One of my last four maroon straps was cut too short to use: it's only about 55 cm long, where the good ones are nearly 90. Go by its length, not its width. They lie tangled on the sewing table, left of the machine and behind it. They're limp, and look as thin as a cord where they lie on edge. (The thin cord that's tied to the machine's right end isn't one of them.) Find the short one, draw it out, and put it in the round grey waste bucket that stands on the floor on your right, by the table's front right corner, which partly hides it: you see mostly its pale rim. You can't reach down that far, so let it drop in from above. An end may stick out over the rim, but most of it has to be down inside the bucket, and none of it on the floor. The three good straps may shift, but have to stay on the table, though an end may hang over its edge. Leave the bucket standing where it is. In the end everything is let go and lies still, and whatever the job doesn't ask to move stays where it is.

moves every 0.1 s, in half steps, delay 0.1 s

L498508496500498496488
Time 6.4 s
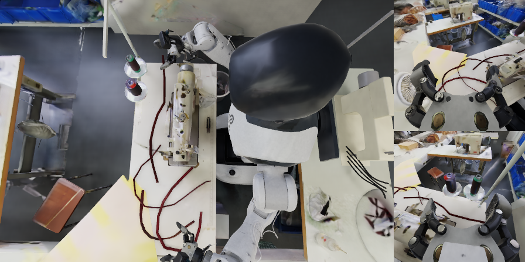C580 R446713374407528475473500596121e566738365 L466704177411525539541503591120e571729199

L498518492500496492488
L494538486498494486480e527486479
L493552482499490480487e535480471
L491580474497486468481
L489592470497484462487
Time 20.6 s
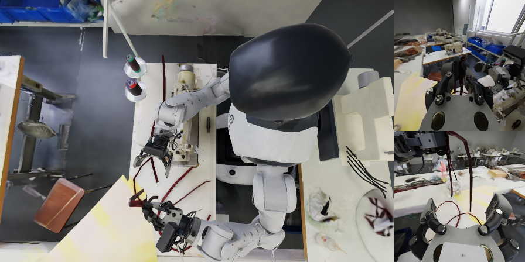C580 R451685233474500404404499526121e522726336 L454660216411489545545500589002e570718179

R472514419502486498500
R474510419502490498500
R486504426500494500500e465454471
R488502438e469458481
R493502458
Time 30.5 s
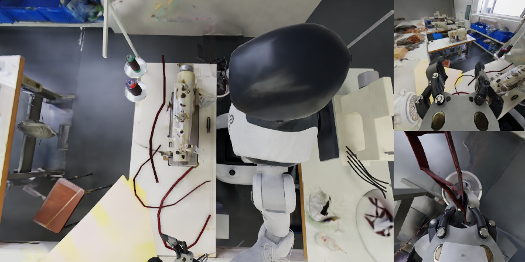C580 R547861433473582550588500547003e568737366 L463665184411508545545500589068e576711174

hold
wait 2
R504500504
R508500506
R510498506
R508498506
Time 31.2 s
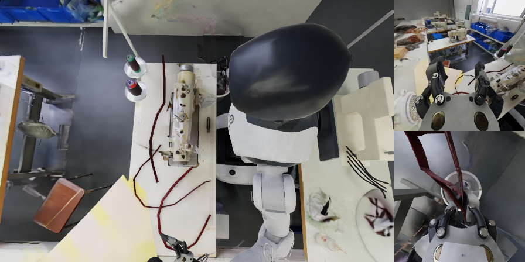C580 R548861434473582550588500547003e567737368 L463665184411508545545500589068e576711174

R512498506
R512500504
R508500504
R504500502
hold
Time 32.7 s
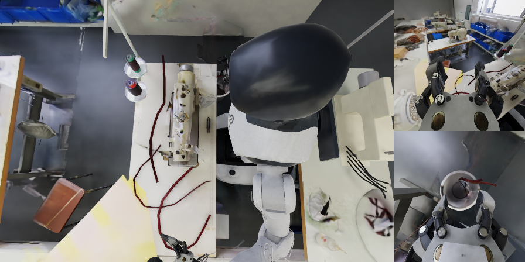C580 R550860435473582550588500548068e569737367 L463665184411508545545500589068e576711174

R510486502500494500500
R522466511500484500500
R527450519500478500500
R535430525504472498500
R531418523504470500500
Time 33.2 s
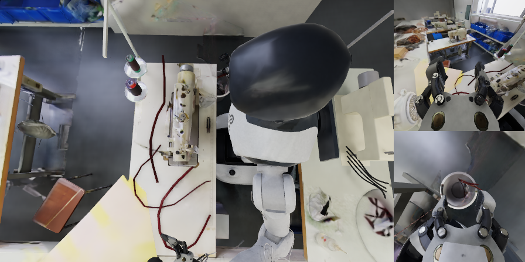C580 R553852437466582545581501559069e579737361 L463665184411508545545500589068e576711174

R523404521504470502500
R517394519506472502500
R510400514506474502500
R506410510506478502500
R504436508504486502500
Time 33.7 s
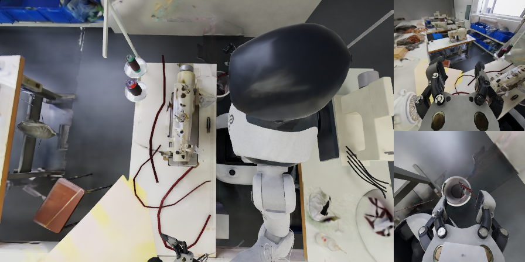C580 R556829441453580538564501577069e595732354 L463665184411508545545500589068e576711174

R504456504502492500500
R502480500
R500492500
hold
hold
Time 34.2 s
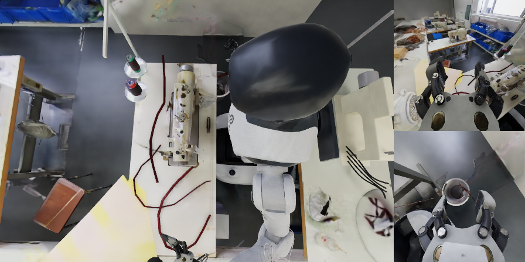C580 R556822442451579537560500580069e600730353 L463665184411508545545500589068e576711174

hold
hold
hold
hold
hold
hold
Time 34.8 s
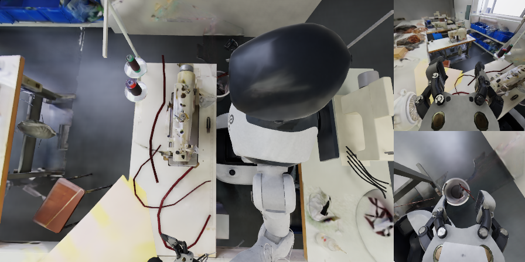C580 R556822442451579537560500580069e600729352 L463665184411508545545500589068e576711174

hold
hold
hold
hold
hold
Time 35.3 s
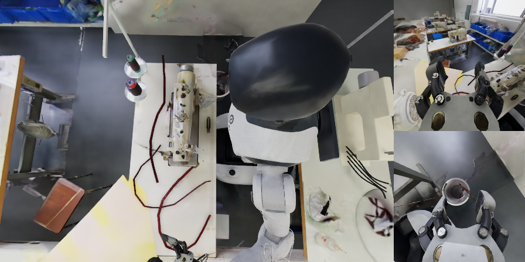C580 R556822442451579537560500580069e600729352 L463665184411508545545500589068e576711174

done
